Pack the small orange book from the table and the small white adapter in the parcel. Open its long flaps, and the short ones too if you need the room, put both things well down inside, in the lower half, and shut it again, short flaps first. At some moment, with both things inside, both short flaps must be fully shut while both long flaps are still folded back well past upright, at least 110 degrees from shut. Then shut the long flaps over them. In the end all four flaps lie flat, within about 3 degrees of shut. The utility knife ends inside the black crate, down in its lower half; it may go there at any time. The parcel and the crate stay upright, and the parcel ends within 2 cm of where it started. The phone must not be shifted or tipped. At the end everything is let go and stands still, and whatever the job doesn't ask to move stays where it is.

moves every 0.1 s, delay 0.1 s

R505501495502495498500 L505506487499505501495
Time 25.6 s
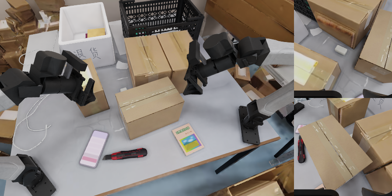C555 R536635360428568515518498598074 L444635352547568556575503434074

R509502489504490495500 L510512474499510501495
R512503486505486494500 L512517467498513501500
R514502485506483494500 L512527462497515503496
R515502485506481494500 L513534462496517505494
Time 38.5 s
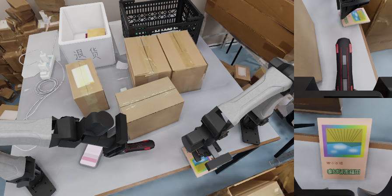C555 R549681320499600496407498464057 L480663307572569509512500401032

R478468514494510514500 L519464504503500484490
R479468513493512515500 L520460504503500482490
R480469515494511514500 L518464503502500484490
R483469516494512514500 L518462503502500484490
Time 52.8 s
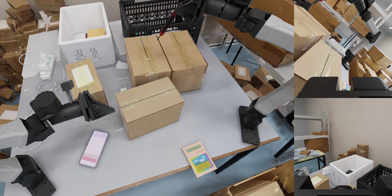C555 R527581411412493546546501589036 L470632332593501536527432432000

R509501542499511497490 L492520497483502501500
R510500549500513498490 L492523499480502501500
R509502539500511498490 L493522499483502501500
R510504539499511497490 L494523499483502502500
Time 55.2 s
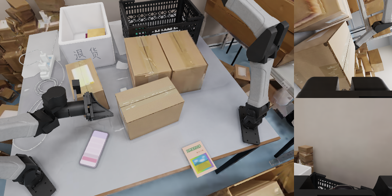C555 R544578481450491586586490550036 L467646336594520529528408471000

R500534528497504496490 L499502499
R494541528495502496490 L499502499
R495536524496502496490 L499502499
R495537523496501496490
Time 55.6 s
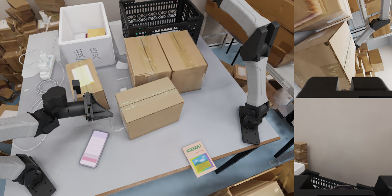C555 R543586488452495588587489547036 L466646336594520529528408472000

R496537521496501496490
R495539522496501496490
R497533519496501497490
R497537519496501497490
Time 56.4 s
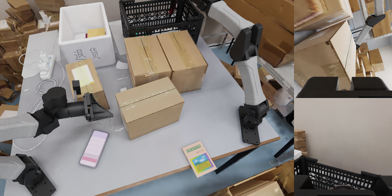C555 R538608498452505588587488548036 L466647336594520529529408472000

R501530513497501497490
R501526512497501498490
R501524512498501498490
R502521511
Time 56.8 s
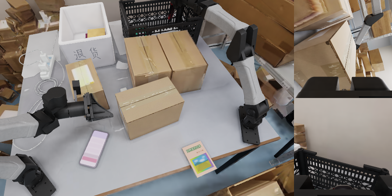C555 R536616500452509587587488549036 L466647336594521529529408472000

R502520510498501498490
R503518509
R503518509
R503520508498501498490
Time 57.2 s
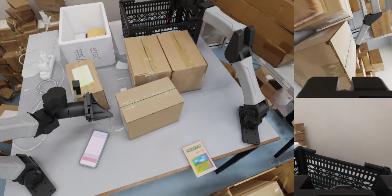C555 R536619502452510587587488549036 L466647336594521529529408472000

R503521509497501498490
R503519508498501498490
R504516507
R505514506
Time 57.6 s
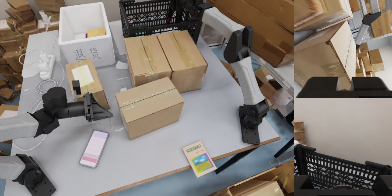C555 R535621502452511587587488549036 L466647336594521529529408472000

R504513506
R505513506
R505513506
R505512505
R504509504
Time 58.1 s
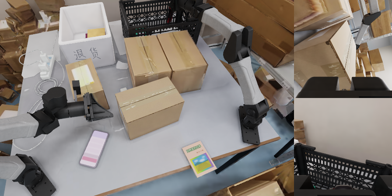C555 R535622503453512587587488549036 L466647336594521529529408472000

R503505503
R502504502
R500503501
hold
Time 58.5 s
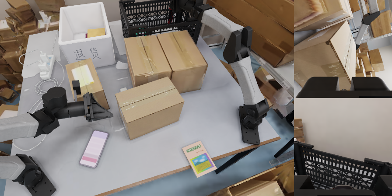C555 R536624504453513587587488548036 L466647336594520529529408472000

hold
R500498499
R500498499
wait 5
R497508502499500500490
R495517504498500499490
R493524506
R492528507497499499490
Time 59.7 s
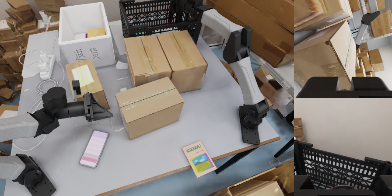C555 R536626504454514587587488548036 L466647336594520529529408472000

R493522504
R493515502498499499490
R493509501
R493508501
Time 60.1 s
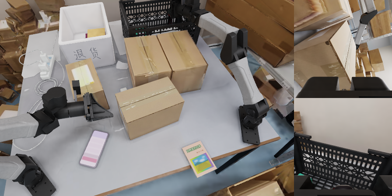C555 R535634506454517587587488548036 L466647336594520529529408472000

R494509500
R494510500499499499490
R494514500
R493517500497499498490
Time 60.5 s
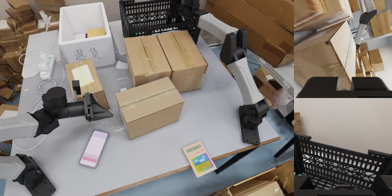C555 R535635507454516587587488548036 L466647336594520529529408472000

R493518500497499498490
R494515500
R495507499
R495503498
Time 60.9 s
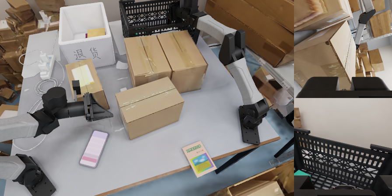C555 R535639507454519587587488549036 L466647336594520529529408472000

R495503498
R495503498
R495503498
R495503498
R496503499
R497503500
R497503500
R497502500
R497501499
R498501499
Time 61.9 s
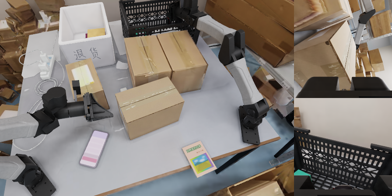C555 R535640507454520587586487549036 L466647336594520529529408472000

R498501499
R498501499
R498500499
hold
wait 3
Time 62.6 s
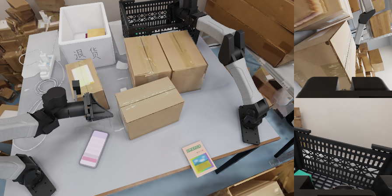C555 R534640507454519587586487549036 L466647336594520529529408472000

hold
hold
R501501500499500500514
R501501500499500500514
R501500501499500500513
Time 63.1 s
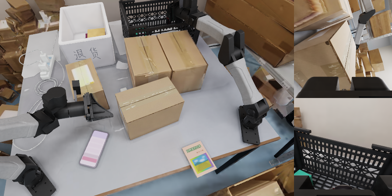C555 R534640507454519586586487549044 L466647336594520529529408472000

hold
R501502500
R501504500
R501504500
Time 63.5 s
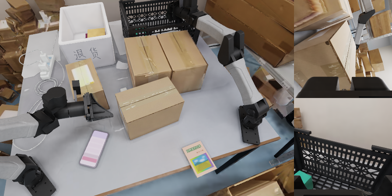C555 R534639507454519587586487549048 L466647336594520529529408472000

R501504500
R501504500
R501504500
R501504500
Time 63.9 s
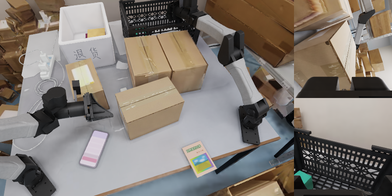C555 R534639507454519587586487549048 L466647336594520529529408472000

R500503500
R500503499
R499482502507500504500
R498461504514500508500
R499444501516500509500
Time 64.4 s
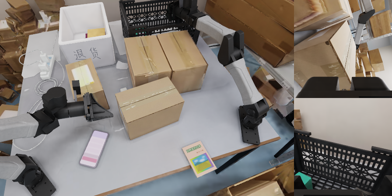C555 R533638508453515587587487549048 L466647336594520529529408472000

R502429496517500509500
R507416487515500508500
R508426485511500506500
R511416479511500506500
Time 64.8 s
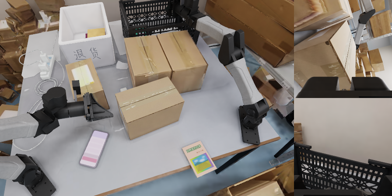C555 R533627509453501588587487547048 L466647336594520529529408472000

R510431482509500505500
R514432475506500504500
R518431468503500504500
R522437460498500504500
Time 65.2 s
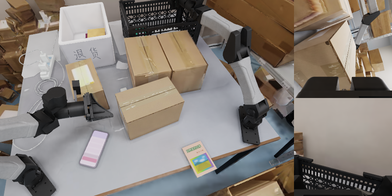C555 R535615505453498588588487547048 L466647336594520529529408472000

R524439455496500505500
R523445455495500506500
R524456455493500505500
R524469455490500503500
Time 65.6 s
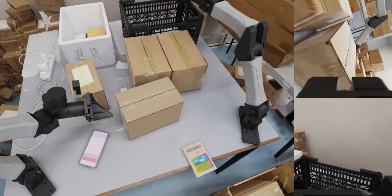C555 R541605493453506588588492547048 L466647336594520529529408472000

R524476459490501502500
R524480460490501501500
R523482462491501499500
R522482465492501499500
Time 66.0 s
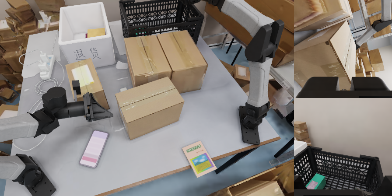C555 R548605479454525585588497548048 L466647336594520529529408472000

R517479475497501501500
R515479479498501501500
R515482479497501500500
R515482480498500500500
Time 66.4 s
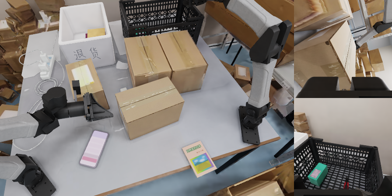C555 R551607474456534583588498548048 L466647336594520529529408472000

R513475483501500501500
R513470483502501502500
R513469483502501502500
R512468485503501503500
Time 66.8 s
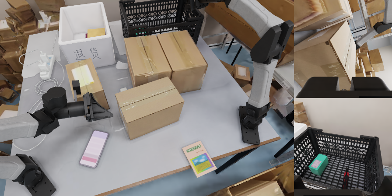C555 R553610470457542580588498548048 L466647336594520529529408472000

R512466486504501503500
R512464486504501503500
R510462488505501504500
R508461492507501505500
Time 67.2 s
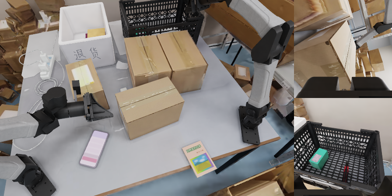C555 R554612467458547578588498548048 L466647336594520529529408472000

R508462493508501505500
R508464493507501505500
R508464493507501505500
R508465493507501505500
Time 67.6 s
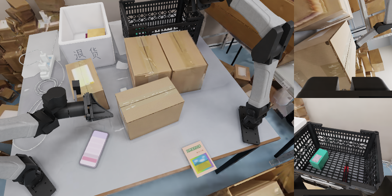C555 R555611467458547578588498548048 L466647336594520529529408472000

R507469494506500504500
R504478497504500503500
R500491500
R498503501
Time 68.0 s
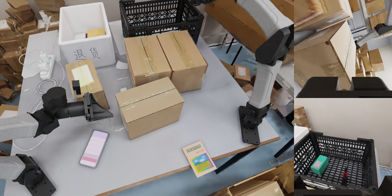C555 R557601465457540581588499547048 L466647336594520529529408472000

R498507501
R498507501
R499507501
R499507501
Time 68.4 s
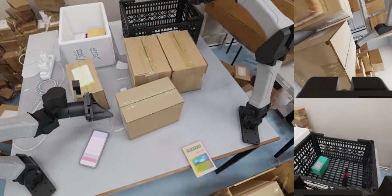C555 R557601465457539581588499547048 L466647336594520529529408472000

R499507501
R499506501
R499506501
R499506502
R499506501
R491509489498495498488
R483513476496490497488
R478516466495486496500
R474509457497483496493
R475498452500482497486
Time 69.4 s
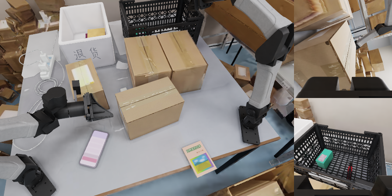C555 R552609461452547575585501553032 L466647336594520529529408472000

R478494451501482497500
R480496452501482497491
R480502453500482496487
R480507454500482495500
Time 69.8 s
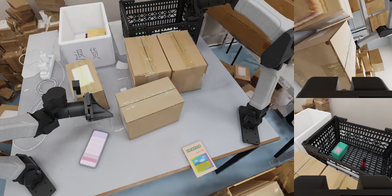C555 R545610447442550564574501567012 L466647336594520529529408472000

R481509454500482495495
R482508453501482495492
R484507454501482495500
R484507454502482496500
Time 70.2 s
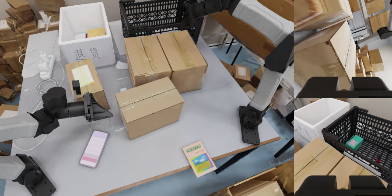C555 R538616434435556551562500578000 L466647336594520529529408472000

R485508455502482496500
R486509455502482496500
R485509456502482496500
R486510456502482496500
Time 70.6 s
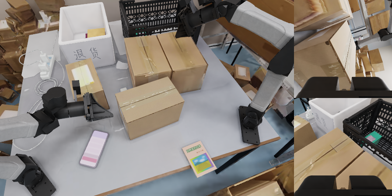C555 R532621421430560538548499588000 L466647336594520529529408472000

R487511456502482496500
R489512455502482496500
R489512455502482497500
R489511455502482497500
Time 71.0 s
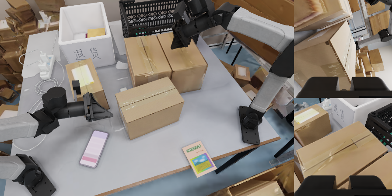C555 R526628406428565523530499595000 L466647336594520529529408472000

R493504469503487499500
R494504469503487499500
R493506465503486499500
R492508462503484499500
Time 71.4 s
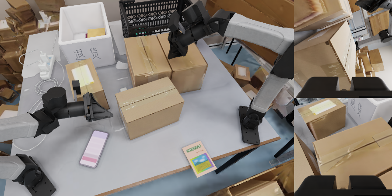C555 R523633398428567514519499598000 L466647336594520529529408472000

R493504468502487500500
R495501474502489501500
R496500477503490501500
R496501477503490501500
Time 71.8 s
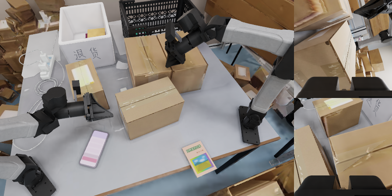C555 R520636388428569505507500600001 L466647336594520529529408472000

R496500479503491501500
R497499483502492502500
R498498486502493502500
R499499486502494502500
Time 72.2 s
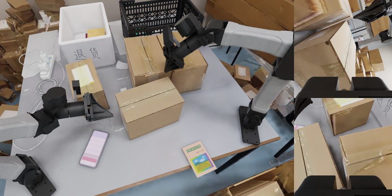C555 R519638383429570500501501600000 L466647336594520529529408472000

R499499486502494502500
R499499486502494501500
R499498487503494501500
R499497490503495502500
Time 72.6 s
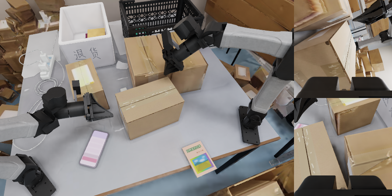C555 R518639380429570497497502600000 L466647336594520529529408472000

R500496493503496502500
R501497495502497502500
R501496496503497502500
R501496495503497502500
R501496496503497502500
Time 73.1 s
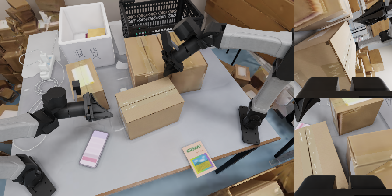C555 R518639379429570496496501600000 L466647336594520529529408472000

R502495496502498502500
R501494498
R501496499
hold
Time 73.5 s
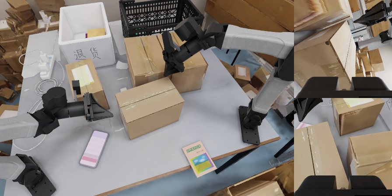C555 R518638378428569496494499600000 L466647336594520529529408472000

hold
hold
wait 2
R499508500
R498514499
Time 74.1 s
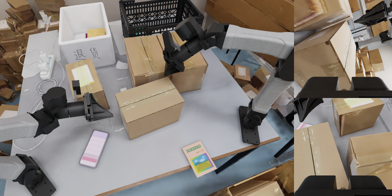C555 R518638378428569496493499600000 L466647336594520529529408472000

R499517498
R500514498
R500509500
R500508501
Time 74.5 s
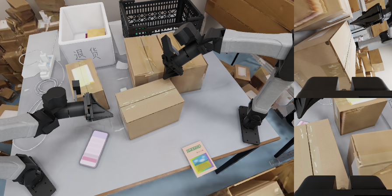C555 R518644378428569495493499600000 L466647336594520529529408472000

R499508501
R500507501
R500508501
R500509501
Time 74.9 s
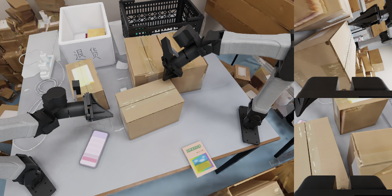C555 R517645378427569496493499600000 L466647336594520529529408472000

R500507501
R501506501
R501506500
R501506500
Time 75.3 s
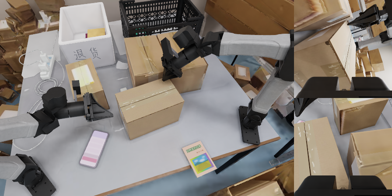C555 R517646378427568496493498600001 L466647336594520529529408472000

R501506500
R501506500
R501506500
R501506500
R501505500
R501505501
R501505501
R501505500
R501505500
R501505501
R501505501
R501505500
R501505500
R501504500
R501504500
R501504500
R501508500
R501512500
R502512497
R505512493499500497500
R506513491499499496500
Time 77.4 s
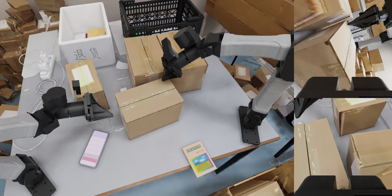C555 R517646378425566496493498600001 L466647336594520529529408472000

R507513488499499496500
R507513488498499496500
R508513486498499495500
R509513483497499495500
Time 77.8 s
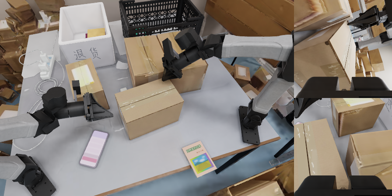C555 R517646378424565499494495600001 L466647336594520529529408472000

R509513483497499495500
R509512484496498495500
R508512486495498495500
R507512487495498495500
